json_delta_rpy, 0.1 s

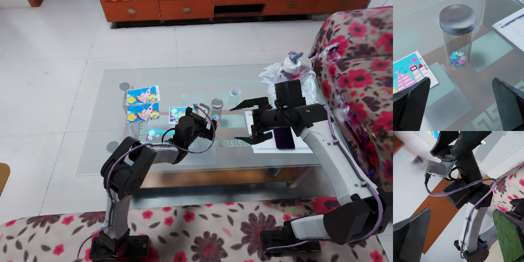R 323 -118 271, 43 58 -69, -78 -14 -61, 87. L 467 -32 89, 80 -57 -18, -58 -81 0, 87. Camera -110 26 879, 56 -1 -83, -3 -100 -1

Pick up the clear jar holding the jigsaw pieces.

{"left": {"position": {"x": 8.8, "y": -5.2, "z": -5.3}, "rotation": {"roll": -0.9, "pitch": -1.0, "yaw": 0.1}}}
